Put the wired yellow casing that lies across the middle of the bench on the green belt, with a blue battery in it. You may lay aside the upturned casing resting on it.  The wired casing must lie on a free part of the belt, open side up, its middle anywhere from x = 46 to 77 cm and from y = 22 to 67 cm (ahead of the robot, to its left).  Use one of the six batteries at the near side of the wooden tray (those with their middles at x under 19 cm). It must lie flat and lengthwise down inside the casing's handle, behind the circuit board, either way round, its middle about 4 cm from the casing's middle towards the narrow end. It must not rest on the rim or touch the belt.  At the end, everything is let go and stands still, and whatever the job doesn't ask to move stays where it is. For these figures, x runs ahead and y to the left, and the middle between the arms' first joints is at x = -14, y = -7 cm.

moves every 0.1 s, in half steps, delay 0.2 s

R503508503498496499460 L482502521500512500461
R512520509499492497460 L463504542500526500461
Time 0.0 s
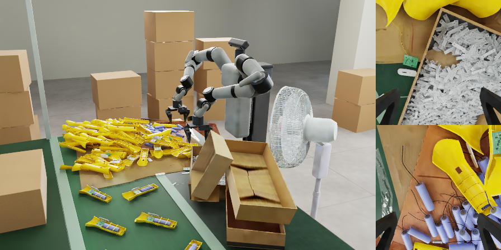C520 R486677743501600499407501463089e515590814 L514674659499600499594501533089e583588626

R512522513499490497461 L452504557500534500476
R517528517499490496481e508484501 L454504558501536498500
R515528518499490496500e507482498 L452502555501534498500e440502514
R506520513499490497500 L452502555500534500500e441500517
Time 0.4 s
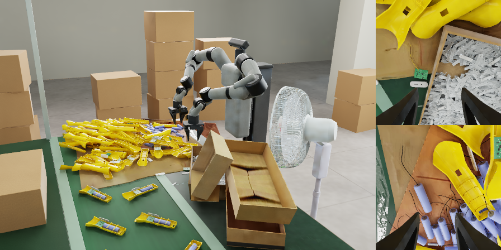C520 R487679744501600497409500457037e516589815 L507675666499600499598501518049e576591627

R504516506496490499500 L450500556500534500500
R510522512498490499500 L455502558501534498500
R513526517499492497500 L456504556500534500500
R517528517498492495500 L454502556500534500500
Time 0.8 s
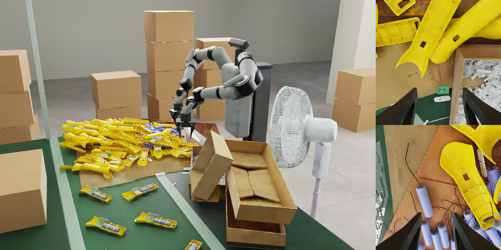C520 R487683745502600495413499450034e517587815 L497675676499600500600501495050e565592630

R515526516499490496500e503490497 L452502555500534500500
R517528517499490496500e502488494 L453502553500532500500
R507520509498490499500 L450500554500532500500
R506516502496488501500 L452502555500534500500
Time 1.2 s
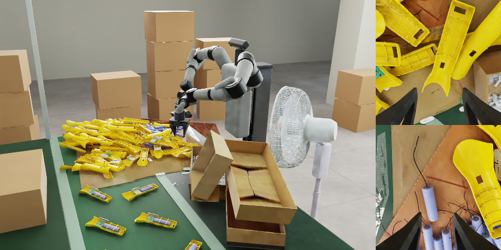C520 R490688749504600495417501445034e518586816 L489677686500600500596500473050e555596634

R511520506497488497500 L454502556500534500500
R516526514499490496500 L454502556500532500500
R516528514499490496500 L454502556500532500500
R520528516498490495500 L456502556500532500500
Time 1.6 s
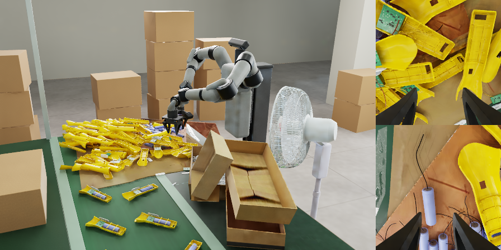C520 R490690748503600492422498438034e519586816 L479677696499600500588501452050e546599640

R514520514 L456504556498534499500
R511512510 L454504558498534499500
R511508506 L473502539500520500500
R509508505 L479500535500516500500e476498532
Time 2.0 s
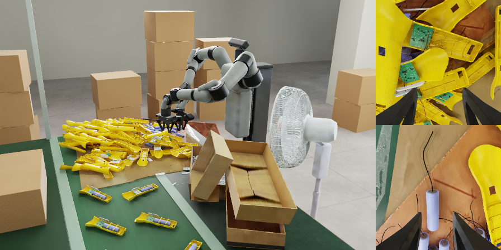C520 R491693750505600491425498434034e519586816 L469678706500600500574500433050e537602648

R511508504 L476502532500520500500e472496537
R511508506 L469500531500520500500
R511508506 L485498531500514500500
R511508506 L487498525500510500500
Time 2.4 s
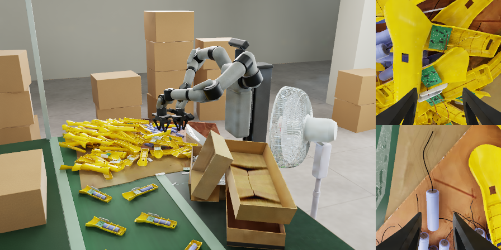C520 R491693750505600491425498434034e519586816 L464679711500600500566500424050e531603654

R511508506 L485500518499512502500
R511508506 L483500513499510502500
R507506505 L489500517500510500500
R504504501 L492500516500508500500e488492521
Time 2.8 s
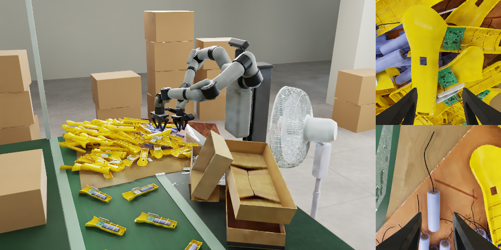C520 R491693750505599491425498434034e519586816 L460678716500600501559501420050e528604659

L493500512498506499500e489490519
Re496494492 L491498512497506501500
Re496492492 L496500516500508500500
R496496494 L495500513500508500500
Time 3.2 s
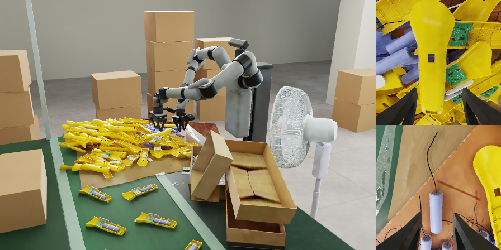C520 R492694751506599492425499434034e519586816 L458678717499600500556500417050e527603662

R493492489 L497502509
R498496493 L498500506
R498496493 L499498504
R498496493
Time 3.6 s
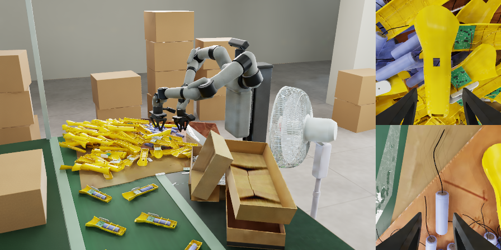C520 R493695752506600493425500434034e519586816 L458679719500600500553500415050e526603664

R498496493
R498496493
R498496493
R498498495
hold
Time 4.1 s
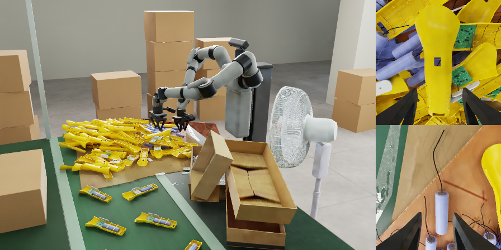C520 R493695752506600492425500434034e519586816 L458679719500600500553500415050e526603664

hold
hold
R494518498 L496522499500498500500
R490538498 L493544495500496500500
R496544501 L499550497
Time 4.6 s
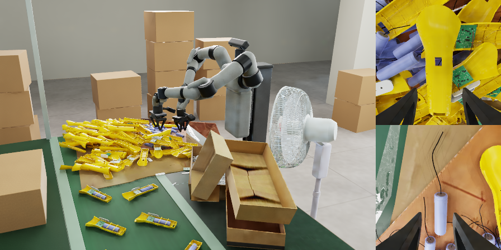C520 R492695751506600492425499434034e519586815 L457679719499600500553500415050e525604665

R506538500 L502540501
R503524497 L502524505
R503518499 L505520504
R502512501 L504516501
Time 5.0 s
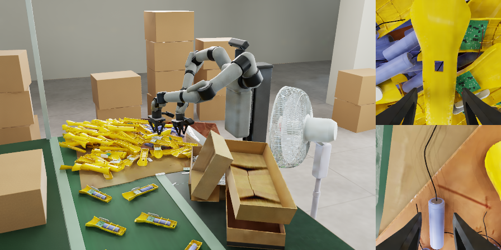C520 R491701751506599492425500434034e516590814 L456686718499600500555501416050e525607666

R501510503 L504514499
R499506504 L504510501
R499506502 L504506501
R499504502502502501475 L504506501501500498478
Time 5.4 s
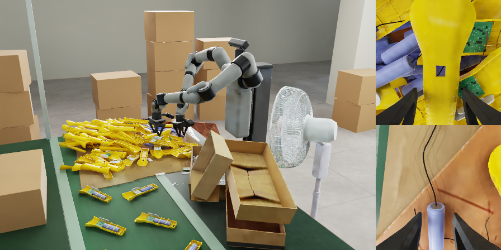C520 R491703751506599492425499434034e515592813 L456687719499600500555501416050e525608667

R502504501500502500475 L504506499501500498478
R502504501500500500488 L504506499501500498490
R501504503500500500493 L504506501
R503504503500500500493 L504506499
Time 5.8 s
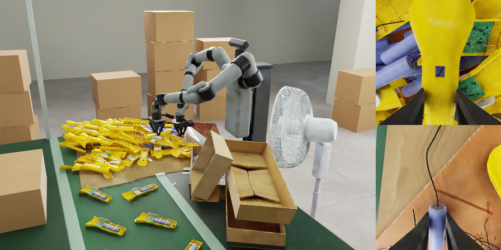C520 R491703751506599492425499434017e515592813 L456688719499600500555501416033e525608667

R503504503502500501493 L504506499
R501486503 L504492499500500500506
R503470503 L506480500
R501458504 L503460497
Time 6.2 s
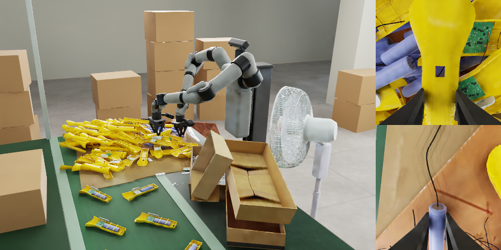C520 R491703750506599491425499434017e515591813 L456688719499600500554501416033e525608667

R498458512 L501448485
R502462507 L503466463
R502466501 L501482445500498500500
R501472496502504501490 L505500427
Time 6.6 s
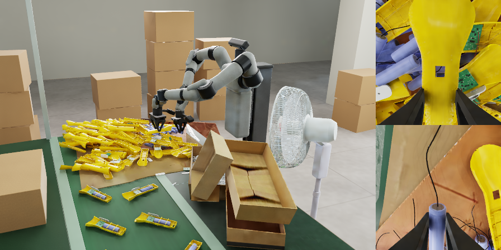C520 R490695749505599491426497433017e517587815 L457681719499600501552501415033e526605665

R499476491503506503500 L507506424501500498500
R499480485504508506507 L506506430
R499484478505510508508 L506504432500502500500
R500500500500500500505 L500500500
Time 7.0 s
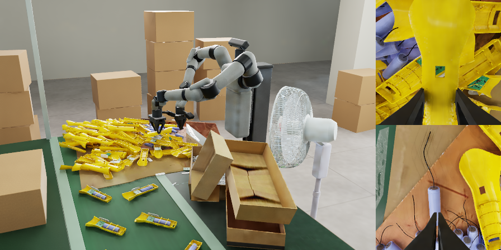C520 R490690747502600491424496435003e518585815 L458681706500600500552500414033e529603659

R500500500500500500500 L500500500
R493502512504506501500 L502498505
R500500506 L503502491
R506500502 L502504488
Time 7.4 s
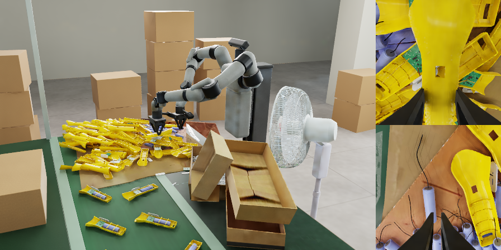C520 R489688746500600492422495437008e518585814 L458681703500600500551500414033e530602657

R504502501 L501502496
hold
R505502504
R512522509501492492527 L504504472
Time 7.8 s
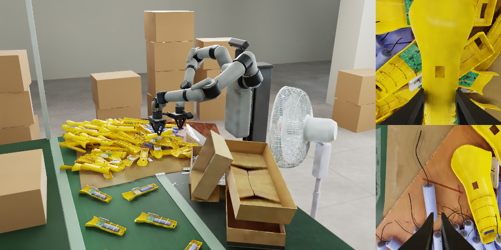C520 R489688746500600493422495438008e517585814 L459681702500600500551500414033e530602656

R519542513499484485527 L505506446500502500500
R513558517502490490515 L505508427
R510560512502496494500 L502506424
R511548500 L503504429
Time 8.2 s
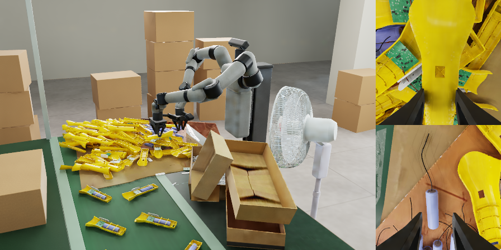C520 R490693747505600492426498433034e517586814 L460682696500600500549500413033e532602654

R506540500 L504506429500500500500
R503526499 L504506429
R502518501 L504506431
R500512500 L504508431500500500500
